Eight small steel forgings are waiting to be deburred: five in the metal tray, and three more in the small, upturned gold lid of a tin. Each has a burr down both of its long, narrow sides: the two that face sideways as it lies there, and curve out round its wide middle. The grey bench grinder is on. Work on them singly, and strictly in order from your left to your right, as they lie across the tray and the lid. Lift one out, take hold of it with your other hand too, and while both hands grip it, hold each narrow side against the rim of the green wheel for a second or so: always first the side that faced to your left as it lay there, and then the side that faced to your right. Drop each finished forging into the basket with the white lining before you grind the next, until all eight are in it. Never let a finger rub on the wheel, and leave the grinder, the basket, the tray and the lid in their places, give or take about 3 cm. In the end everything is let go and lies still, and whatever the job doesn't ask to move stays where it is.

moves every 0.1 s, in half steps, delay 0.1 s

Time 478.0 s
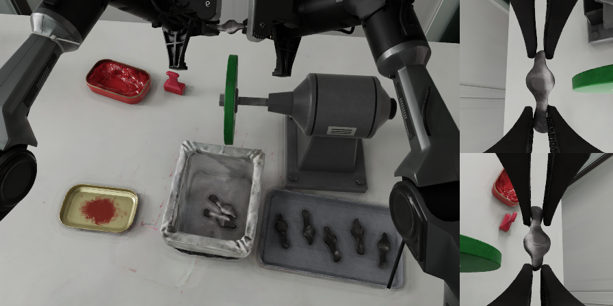C557 R509619388437562547506443582006 L495621390556571542495554416011

R509542509 L511544505496500500490
R508544501496498496495 L510544497494500501490
R508542497 L509544493
R508542497 L509542493496500500490
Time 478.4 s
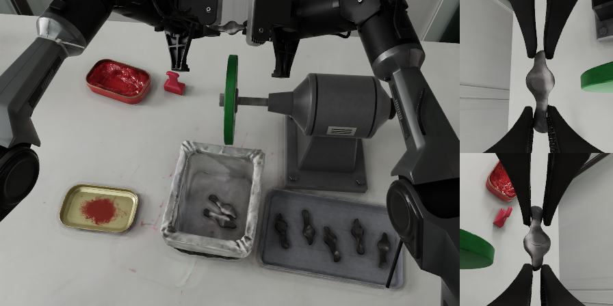C557 R509622390437561549506441581006 L495624393556570544495556418011

R508536495498500496495 L511538491
R509532493 L511536489
R507524491 L509526487
R507516491 L509518485
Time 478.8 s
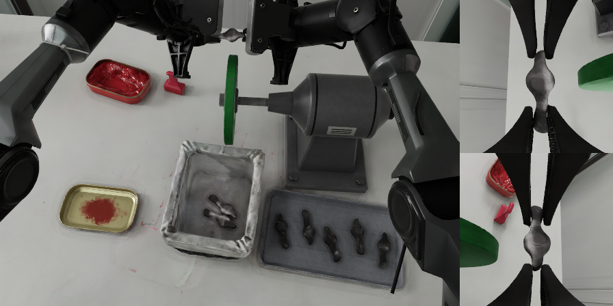C557 R509627391438561550506441580006 L495629393556569545495557418011

R507512489 L509514485
R507510489496498496495 L509514485
R507510489496498496495 L509514485494500499490
R507510489496498496495 L508514483494500499490
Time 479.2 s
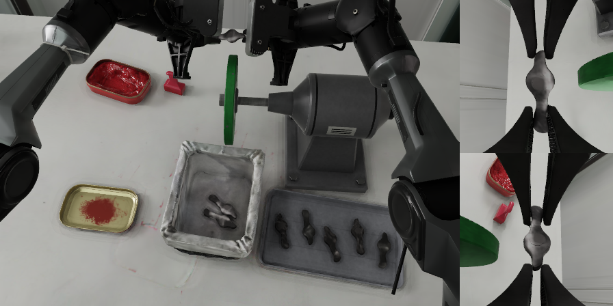C557 R509627391438561550506440580006 L495629394556569545495557418011

R507508489 L509512485
R505506493 L507508489
R504502496 L507504491
R504502496 L505504493
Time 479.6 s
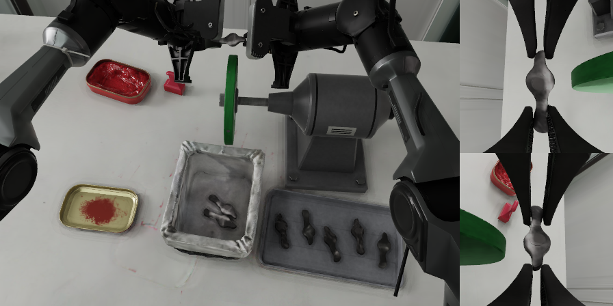C557 R510628390438562549505442581006 L496630392556570544495556417011

L504502496
L504502498
hold
hold
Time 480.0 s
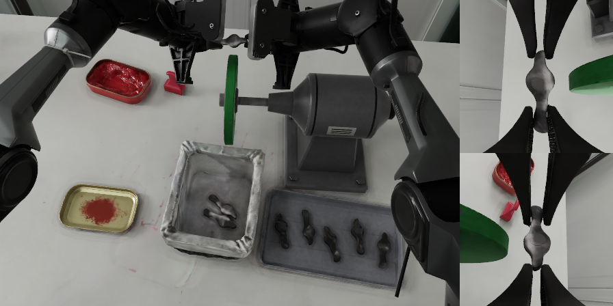C557 R510628390438562548505442581006 L496630392557570544495556417011

hold
hold
hold
hold
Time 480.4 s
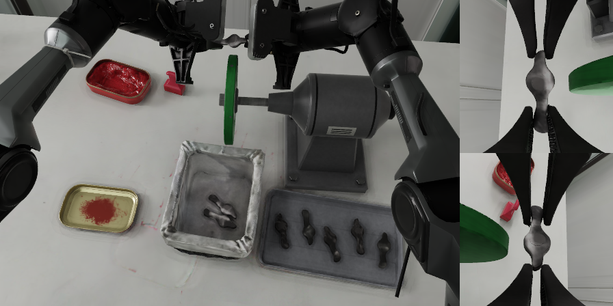C557 R510628390438562548505442581006 L496630392557570544495556417011

hold
hold
hold
hold
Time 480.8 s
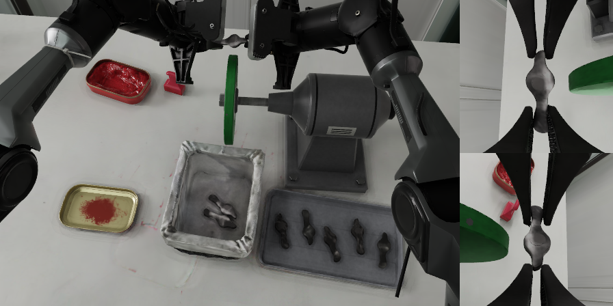C557 R510628390438562548505442581006 L496630392557570544495556417011

hold
hold
hold
hold
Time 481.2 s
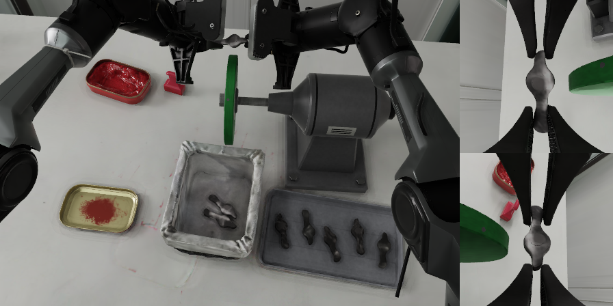C557 R510628390438562548505442581006 L496630392557570544495556417011

hold
hold
hold
hold
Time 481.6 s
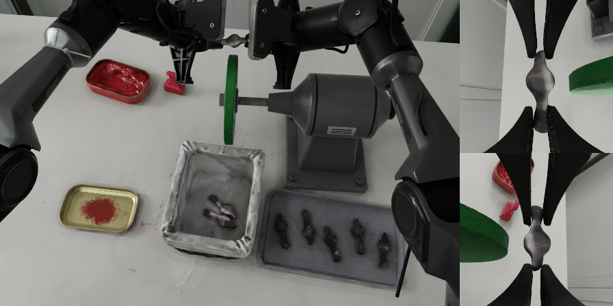C557 R510628390438562548505442581006 L496630392557570544495556417011

hold
hold
hold
hold
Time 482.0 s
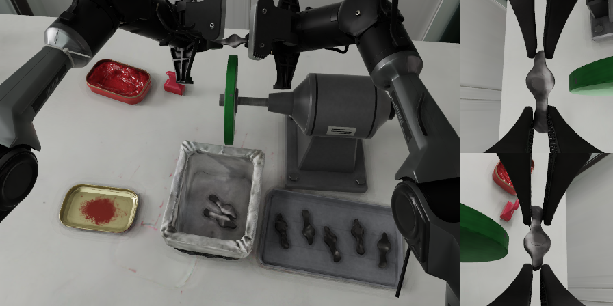C557 R510628390438562548505442581006 L496630392557570544495556417011

hold
hold
hold
hold
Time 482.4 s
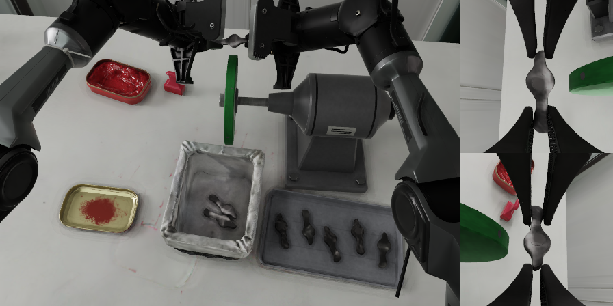C557 R510628390438562548505442581006 L496630392557570544495556417011

hold
hold
hold
hold
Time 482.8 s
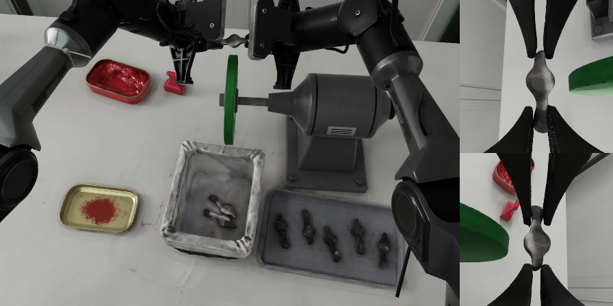C557 R510628390438562548505442581006 L496630392557570544495556417011

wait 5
R499502494 L501502492
R501506486 L500506484
R500506484 L500508482
R501500486 L500500484
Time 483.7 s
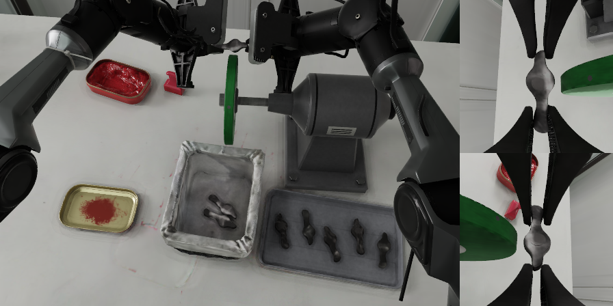C557 R511630388439563547505443582006 L496632390556571542495554416011

R499492492 L499494490
R497494492 L497496490
R497498494 L497500492
R496500496 L495500494
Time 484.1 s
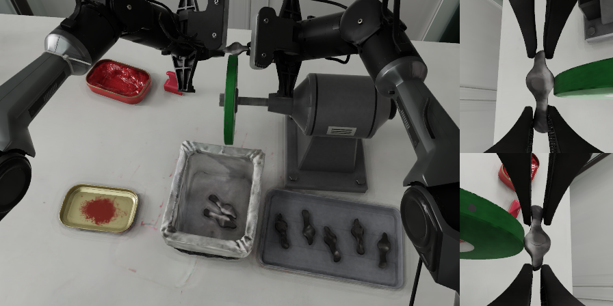C557 R511630387439563548505442581006 L497632389557570544495556417011

R496500496 L495502494
R496502496 L495502494
R496502496 L495502494
R496502496 L497504494
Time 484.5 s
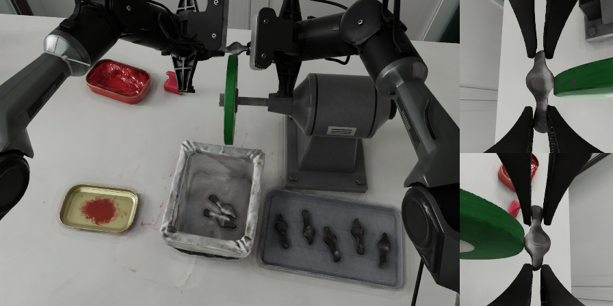C557 R511629387439562549504441581006 L497631389557569544496556417011

R496502496 L498504496
R498504496 L498504498
R498504496 L498504498
R498504498 L498504498
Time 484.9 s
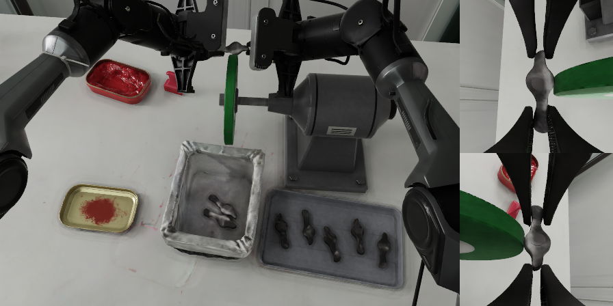C557 R511629386439562549504441580006 L497631389557569545496557418011

R498504498 L498504498
R498504498 L498504498
R498506498 L498504498
R498504498 L500504498
R498506498 L500504498
R500506498 L500506498
R501496508 L501496508
R500488518 L500488518
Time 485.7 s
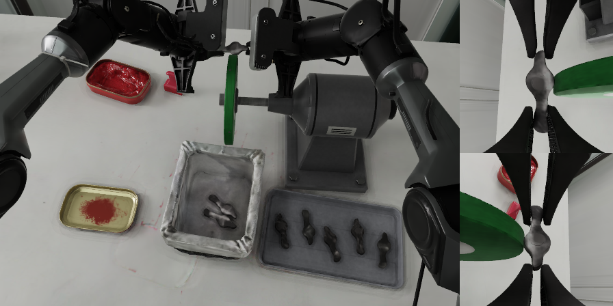C557 R511629386438562549505441580006 L496631388557569545496557418011

R500474518 L502474520500500502514
R504460516 L504460518502500500513
R507450511 L501444508506500499509
R511438507506502499495 L483444514506496499500
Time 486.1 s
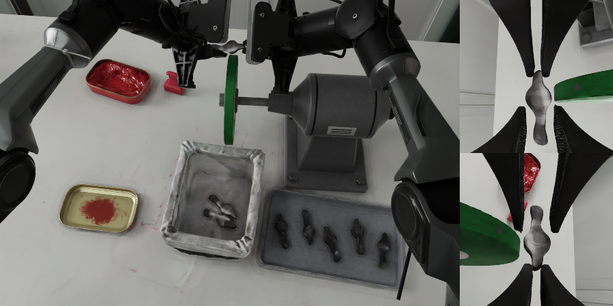C557 R509630388438564546504445583006 L499628387558571540493553416022

R513436505508502499495 L461444512506492501500
R513440505508502499495 L448434505506490501500
R497446492506504497495 L426442508508490501500
R478450480504504498495 L405450514510490501500
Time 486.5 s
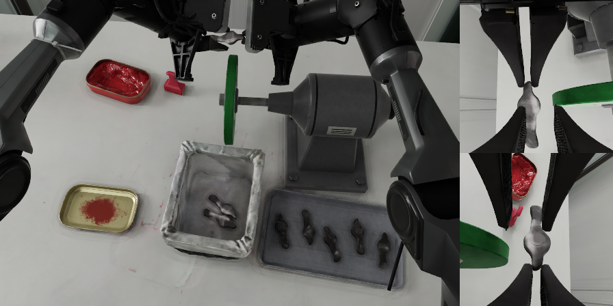C557 R509625388438564545504445584006 L498620383559571537491552415022

R460448466502506496495 L399468510508490501500
R451436455502508498495 L404480502506492501500
R457434456504510498495 L419486498506492501500
R461438454504512498495 L431486495508492501500
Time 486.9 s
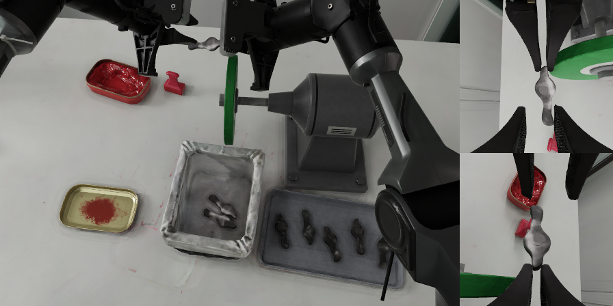C557 R500623382440568543504449586006 L486615380559571538491553415022

R463442454502516498495 L437488494508492501500
R463442450502518498495 L437488496508492499500
R479446468506514499495 L447488509510490499500
R484458461504516498495 L451490511510490501500
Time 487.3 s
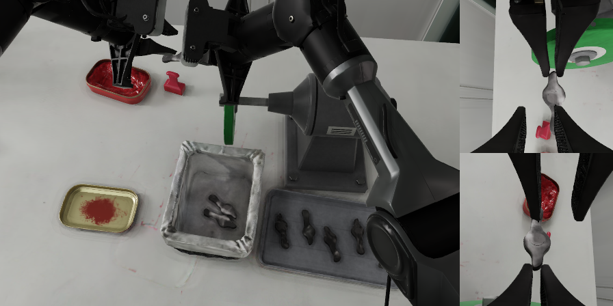C557 R490620372445572542507454588006 L479614374559572537490552415022

R487470453500518496495 L451490509510490501500
R488476443495522494495 L446492506510488501500
R494470460502518498495 L453490513510488501500
R504482463502518496495 L457492516510488501500
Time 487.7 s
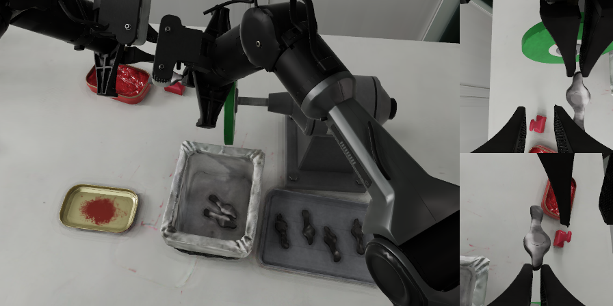C557 R486622361452578541512460591006 L475614369560571537490552415022

R516498462499520492495 L457492514510488501500
R524510455495522488495 L455494511510488501500
R521498472499518494495 L459492516510488501500
R524500475501516494495 L462492520510490501500
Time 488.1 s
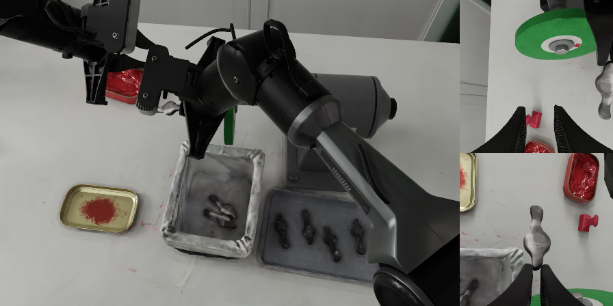C557 R486628352462584538518466592006 L472613366560571537491552415022

R529508473501514492495 L462494520510490501500
R537518468499516488495 L460496518510488501500
R530504483503512492495 L464496520510488501500
R532504481503512492495 L468492525510488501500
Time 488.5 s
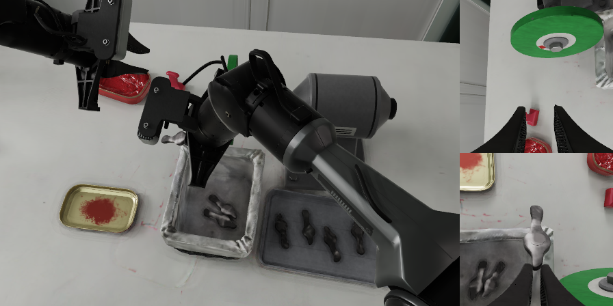C557 R490636344472590534522471593006 L470614364560571537491553415022

R538506476503514492495 L473492531508488501500
R543514469503514490495 L473492533508488501500
R532502483505512493495 L473492533508488501500
R527510489507510493495 L473492533508488501500
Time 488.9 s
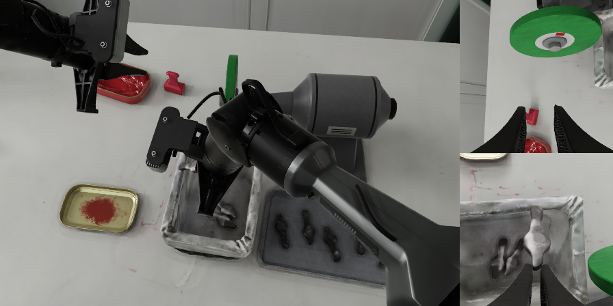C557 R496644336482593531526474593006 L469613364560570538491553416022

R527520491508508495495 L479494526508490501500
R529530491507508493495 L486496520504494502500
R522530500508506497495 L491498511
R513522511510504501495 L496502504
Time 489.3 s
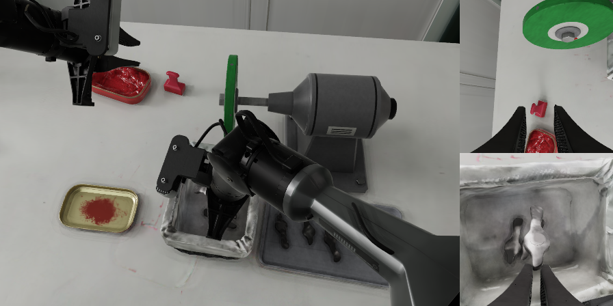C557 R500653331489595529528475593006 L467612367558569543495556417022

R508512517512502503495 L498506502
R504508520513500505495 L500508500
R502498520510500503495 L500506500
R500498520510500503495
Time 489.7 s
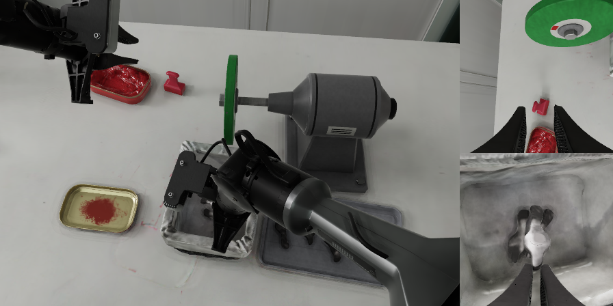C557 R502659329491595530529474592006 L466612368558569543495556417022

R500496520508500503495
R500498520508500503495
R500498520508498503495
R500498520508498503495
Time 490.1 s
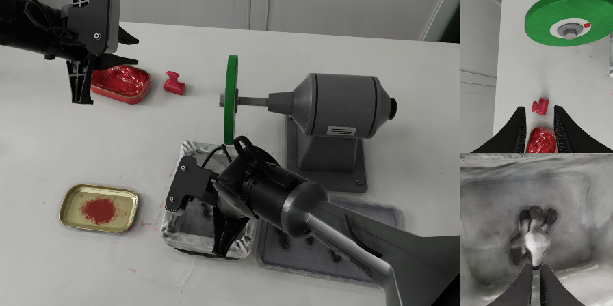C557 R502662329491595530529474592006 L466612368558569543495556417022

R500498520508498503495
R500492522508500503495
R500486522510500503495
R500482522510500503495
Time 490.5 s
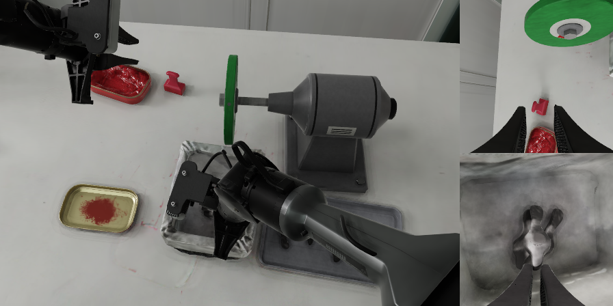C557 R502664329490595530529474592006 L466612368558569543495556417022

R500480520508500503519
R500480520508498503519
R500480520508498503513
R498482518508498503500
